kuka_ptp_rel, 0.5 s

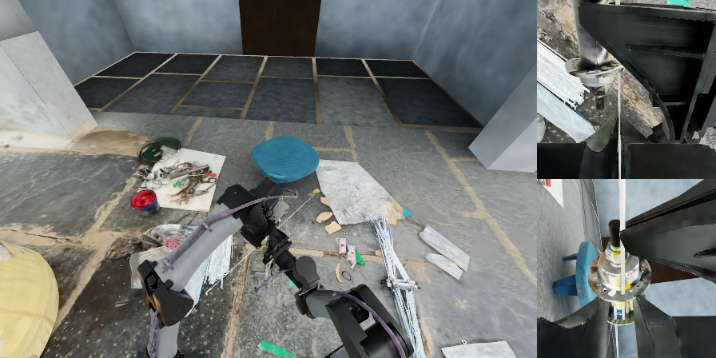R joints 28 90 22 75 -17 -86, 357 -44 220, 70 70 12, -7 -11 99, 22. L joints -41 114 127 -86 1 1, 295 -5 238, 21 -19 -96, -67 -75 0, 1. Camera -44 -53 876, 70 2 -71, 3 -100 0

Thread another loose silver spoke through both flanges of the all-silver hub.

R: GRIP(0.0)
L: PTP_REL {A1 0.05, A2 -0.09, A3 -0.04, A4 -0.05, A5 0.02, A6 0.05}
L: GRIP(0.0)
